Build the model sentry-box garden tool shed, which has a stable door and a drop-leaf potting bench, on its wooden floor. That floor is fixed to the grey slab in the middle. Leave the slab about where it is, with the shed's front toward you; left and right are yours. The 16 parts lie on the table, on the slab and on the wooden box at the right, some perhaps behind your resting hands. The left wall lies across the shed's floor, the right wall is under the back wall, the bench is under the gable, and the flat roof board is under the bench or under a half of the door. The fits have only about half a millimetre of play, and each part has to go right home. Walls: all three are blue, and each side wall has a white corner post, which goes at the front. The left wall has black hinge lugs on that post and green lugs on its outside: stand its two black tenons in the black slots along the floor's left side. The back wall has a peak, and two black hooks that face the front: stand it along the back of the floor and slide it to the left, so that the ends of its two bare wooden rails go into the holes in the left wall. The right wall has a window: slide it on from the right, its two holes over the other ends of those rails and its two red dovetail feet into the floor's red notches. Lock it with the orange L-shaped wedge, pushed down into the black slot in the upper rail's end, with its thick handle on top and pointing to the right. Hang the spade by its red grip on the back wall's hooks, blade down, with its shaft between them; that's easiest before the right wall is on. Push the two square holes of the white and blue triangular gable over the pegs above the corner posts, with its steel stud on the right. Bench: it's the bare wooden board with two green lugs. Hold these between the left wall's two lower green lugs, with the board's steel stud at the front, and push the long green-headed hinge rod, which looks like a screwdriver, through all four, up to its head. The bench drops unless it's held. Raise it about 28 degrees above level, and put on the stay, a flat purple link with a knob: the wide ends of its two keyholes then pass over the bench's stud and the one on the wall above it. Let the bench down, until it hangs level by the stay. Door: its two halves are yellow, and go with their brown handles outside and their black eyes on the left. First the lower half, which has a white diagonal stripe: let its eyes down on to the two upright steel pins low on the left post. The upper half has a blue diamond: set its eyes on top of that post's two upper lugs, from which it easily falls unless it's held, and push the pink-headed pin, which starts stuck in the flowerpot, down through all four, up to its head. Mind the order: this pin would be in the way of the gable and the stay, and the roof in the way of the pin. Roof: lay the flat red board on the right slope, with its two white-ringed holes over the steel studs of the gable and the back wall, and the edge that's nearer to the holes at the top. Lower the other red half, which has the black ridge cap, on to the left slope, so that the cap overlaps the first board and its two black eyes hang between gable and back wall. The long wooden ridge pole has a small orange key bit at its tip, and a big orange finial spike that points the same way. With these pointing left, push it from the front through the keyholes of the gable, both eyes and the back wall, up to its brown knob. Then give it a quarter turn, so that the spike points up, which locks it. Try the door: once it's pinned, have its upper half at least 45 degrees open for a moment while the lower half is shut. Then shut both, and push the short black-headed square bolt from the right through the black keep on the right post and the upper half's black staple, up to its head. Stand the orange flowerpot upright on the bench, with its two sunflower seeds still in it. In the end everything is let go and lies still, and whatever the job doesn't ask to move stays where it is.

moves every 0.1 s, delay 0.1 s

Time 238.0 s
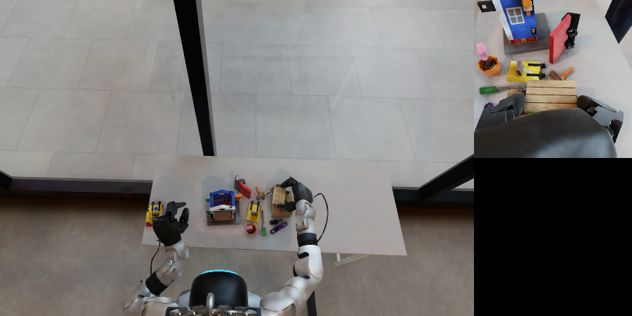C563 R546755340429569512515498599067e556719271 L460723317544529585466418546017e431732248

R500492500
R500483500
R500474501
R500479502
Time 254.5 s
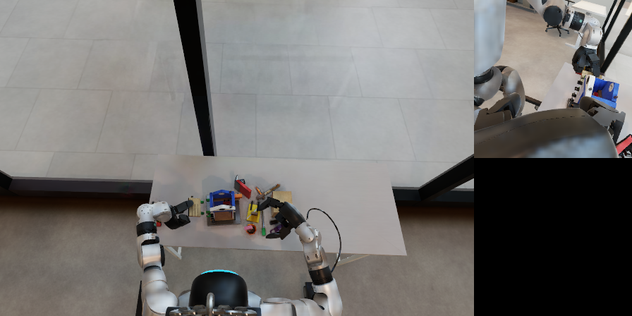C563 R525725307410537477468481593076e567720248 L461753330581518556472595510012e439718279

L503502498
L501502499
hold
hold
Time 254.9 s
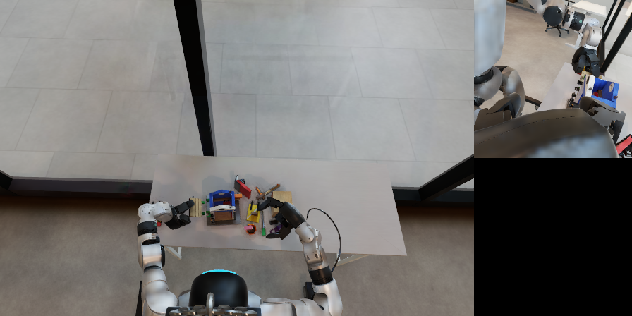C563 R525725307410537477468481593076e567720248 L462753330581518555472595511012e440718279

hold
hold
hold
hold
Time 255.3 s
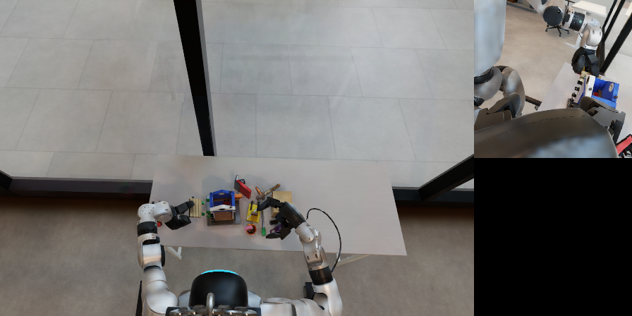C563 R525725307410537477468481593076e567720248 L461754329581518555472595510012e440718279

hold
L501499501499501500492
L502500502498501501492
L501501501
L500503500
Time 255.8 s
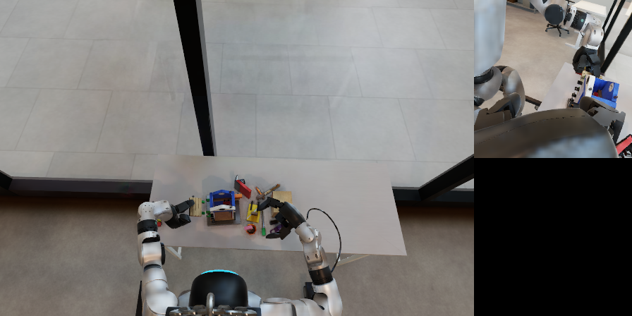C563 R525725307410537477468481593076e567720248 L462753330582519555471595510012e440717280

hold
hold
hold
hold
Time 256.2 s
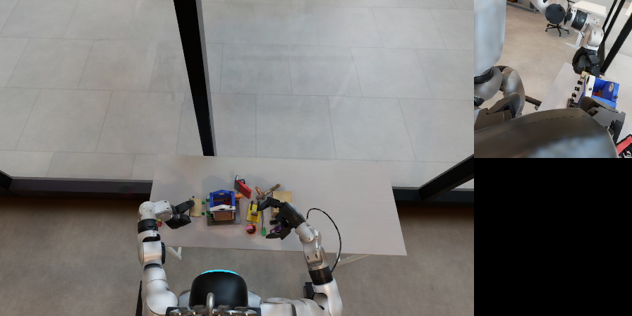C563 R525725307410537477468481593076e567720248 L462754330582520554471595509012e440716281

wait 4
L501500500
L503500500
L505500501
L508498501
L508499501
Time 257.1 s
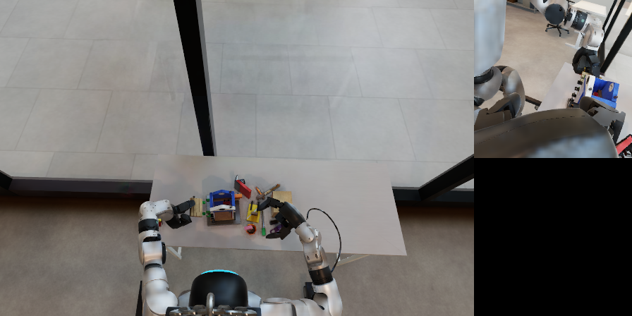C563 R525725307410537477468481593076e567720248 L462754330582521554470595509012e441716281

L508498501
L507500501
L507499500
L506500500
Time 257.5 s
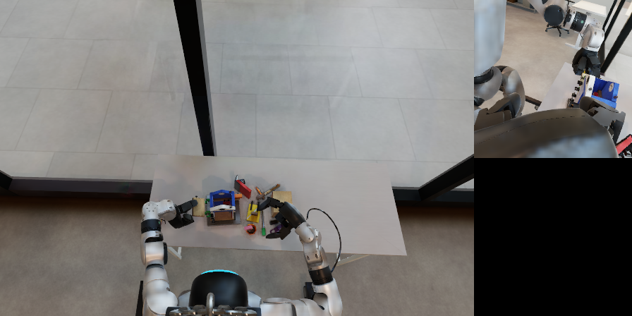C563 R525725307410537477468481593076e567720248 L465754330582521554470595509012e442717280

L504499500
hold
hold
hold
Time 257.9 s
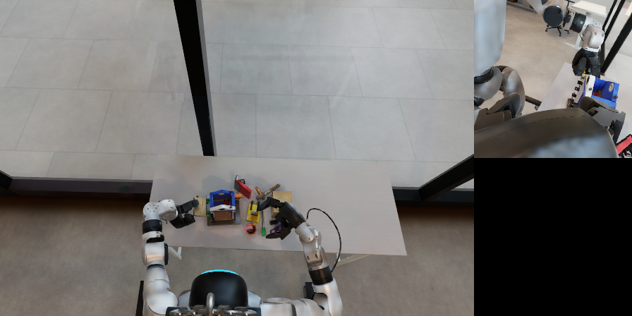C563 R525725307410537477468481593076e567720248 L465754330582521554470595509012e442718280

hold
hold
hold
hold
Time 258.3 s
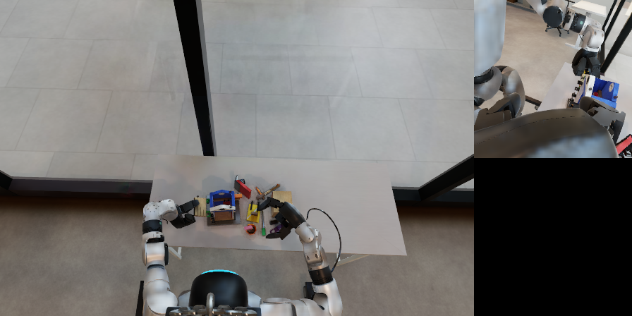C563 R525725307410537477468481593076e567720248 L466754330582520554471595509012e442718280

hold
L500501500499500500492
L500502500498501501492
hold
L499502500
L498501500
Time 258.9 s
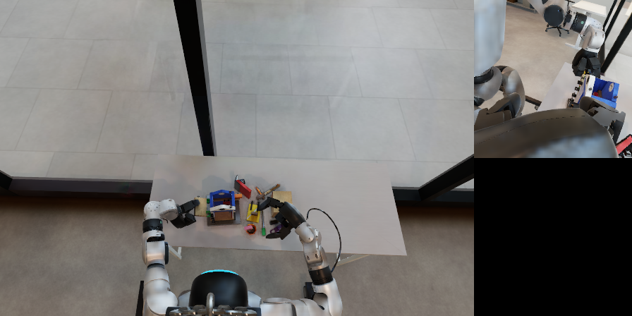C563 R525725307410537477468481593076e567720248 L466754330582520553471595508012e442717281

hold
hold
hold
hold
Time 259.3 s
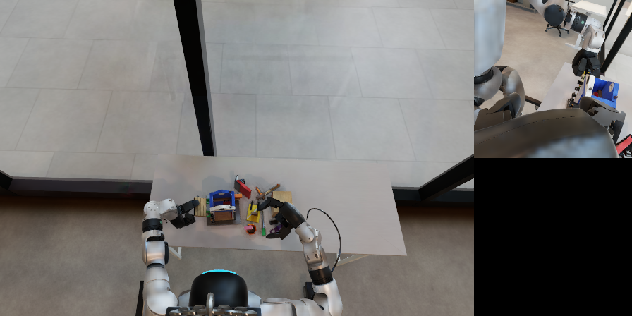C563 R525725307410537477468481593076e567720248 L466754330582521553470595508012e442717281

L501498500
L502497499
L502496500
L503497500
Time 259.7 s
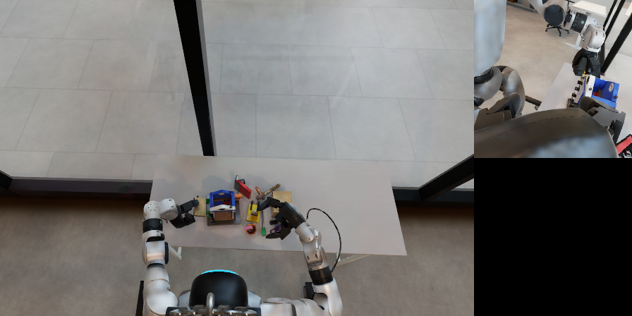C563 R525725307410537477468481593076e567720248 L466754330582523553469595507012e443717281

hold
hold
L499499500
L496499499
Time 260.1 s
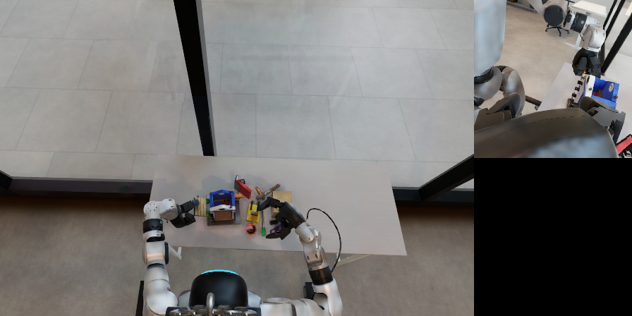C563 R525725307410537477468481593076e567720248 L466753330582522553469595508012e442717281

L493499499
L491500499
L492501499
L492501499
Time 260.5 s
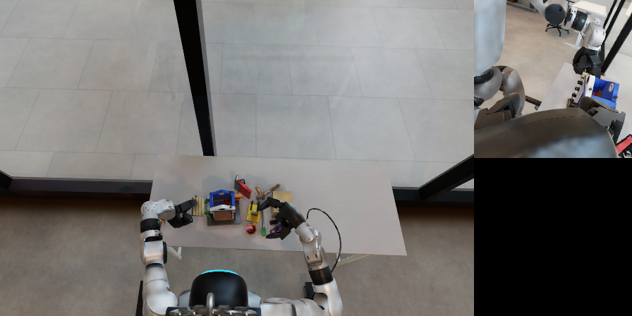C563 R525725307410537477468481593076e567720248 L464753330582521553470595508012e441716281

L492501499
L491500499
L494501498
L497501498
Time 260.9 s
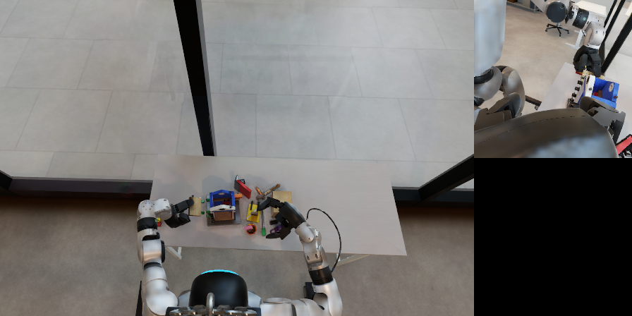C563 R525725307410537477468481593076e567720248 L461753330582521554470595508012e440714281

hold
hold
hold
hold
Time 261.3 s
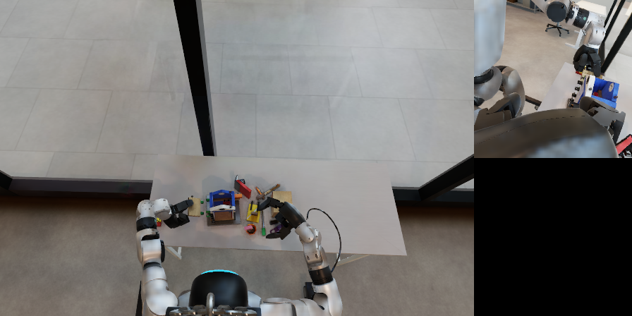C563 R525725307410537477468481593076e567721248 L461753330582522553470595508012e440714281

R495492500507504503506 L498496503503500501492
R489485500513507506506 L497492507506500502492
R485480500519510509506 L496485511511500503492
R484480501520510509505 L496481514515500504492
R484483501521511509505 L497475515519501505492
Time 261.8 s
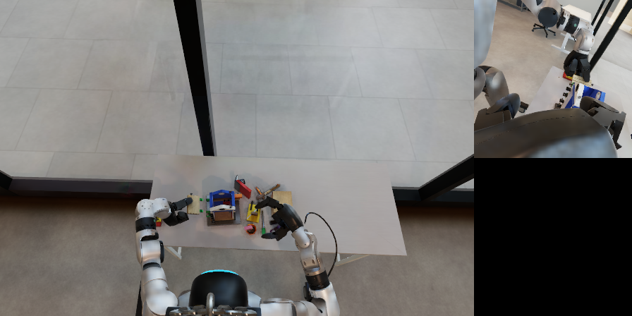C563 R522721307406533490478466591077e565724246 L460750332582519554468593515012e439715281

R483484500521510508500 L499471516521502505492
R483487499520510508500 L502468514522503504492
R482488499520510508500 L504467512522504504492
R482490499520510509500 L507468507522506505492
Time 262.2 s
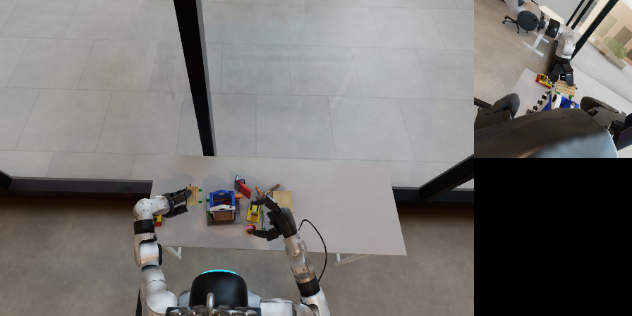C563 R517716308403523510495443582078e560730243 L460741337583510555465585538012e438716279

R481492498520509509500 L510468505522507505492
R481494498520509508500 L514468501521508504492
R481497498519509508500 L516468498521508503492
R480499499519510508500 L518469493520509502492
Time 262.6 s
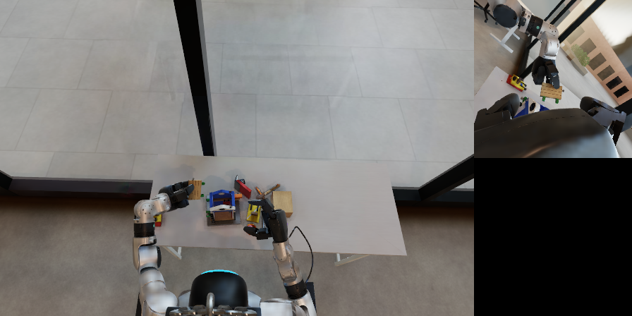C563 R512713308404509528512426566078e552736241 L464730339587500549466572561012e436718277

R478499499519509508500 L520470491520510502492
R475501500519509508500 L522471487519512502492e495502495
R473502500519508508500 L524473484519513502492e495501495
R472503501515506507500 L526475479517514501492
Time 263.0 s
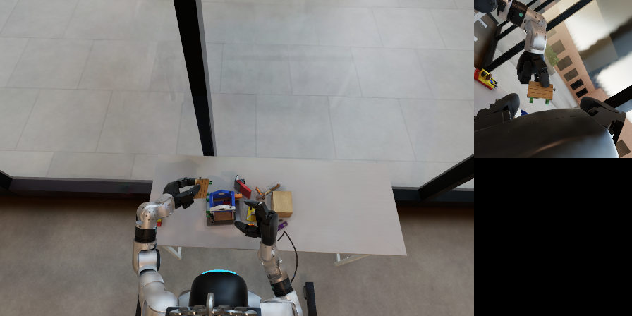C563 R507712310409491542528415544078e544740243 L471721335593493536474555579012e436719276

R471502502511503505500 L528476475516515499492
R478501500506500502500 L518483483511510499492
R485501498 L516486482510509498492
R491500496 L515488482509509498492
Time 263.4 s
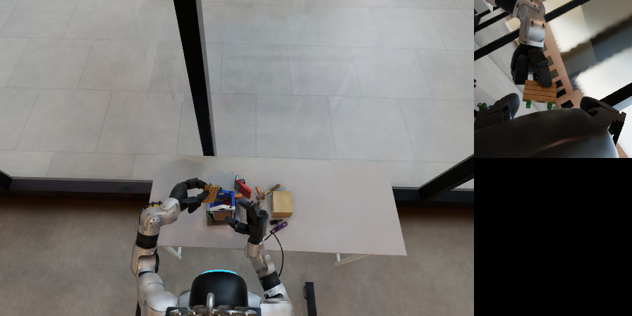C563 R501713311413482546535412531078e537742246 L479714328597488519487541590012e435720274

R492499496 L516488481509509499492
R492498496 L511491488506506499492
R492498496 L508494490505505499492
R495499497 L507495490504505498492
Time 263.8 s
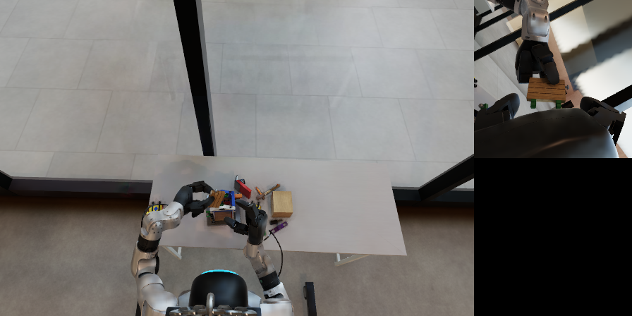C563 R500713311413482545534411531078e537742246 L483711323599486508497533594012e435721273

R497499498 L507495490504504499492
R498499499 L505496492503503499492
L504497493503502499492
L504497494502502499492
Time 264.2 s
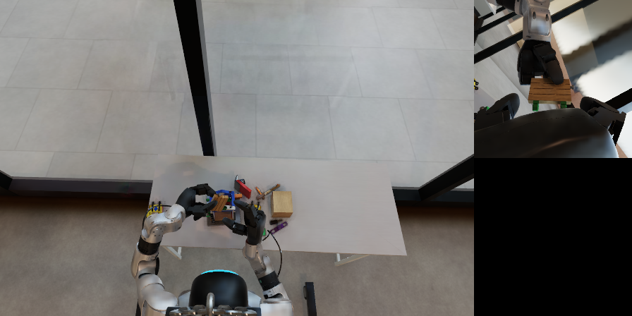C563 R499713311412482544534411532078e537742246 L486709319599486502502530595012e435721273

L504497494502503499492
L504497494502503499492
L503497496502502499492
L501498499
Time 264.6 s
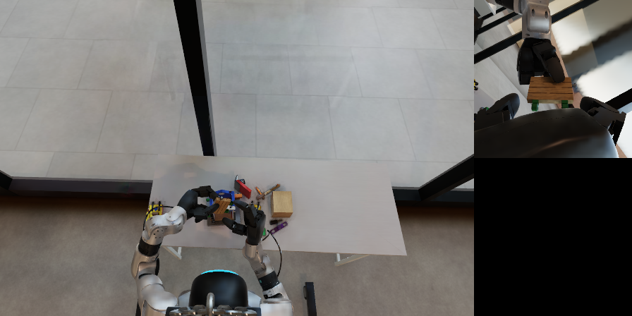C563 R499713311412482544534411532078e537742246 L487709317599485498506527596011e435722273

hold
hold
hold
L498499501
L498500501
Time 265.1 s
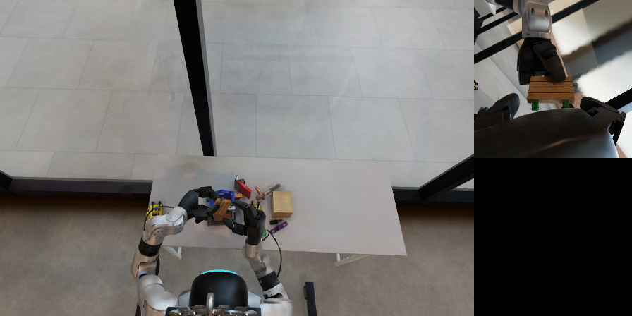C563 R499713311412482544534411532078e537742246 L488708316599485497507527596011e435722273

L498499501
hold
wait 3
R495499502
R492498504
